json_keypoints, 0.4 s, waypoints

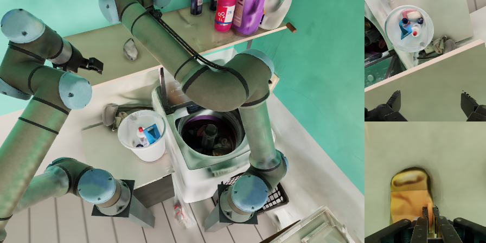R 652 139 48, 27 -2 -96, -41 90 -13, 9. L 369 331 65, 47 0 -88, 1 100 0, 88. Camera -175 -47 603, 53 3 -85, 5 -100 -1
{"right": {"points": [619.4, 140.9, 163.1, 657.8, 125.8, 49.5, 645.8, 151.9, 45.7]}, "left": {"points": [313.0, 331.5, 170.6, 369.9, 385.1, 64.8, 368.8, 277.5, 64.5]}}

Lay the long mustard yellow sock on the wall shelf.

{"right": {"points": [614.6, 140.0, 160.9, 652.0, 129.7, 46.9, 643.7, 147.7, 44.3]}}
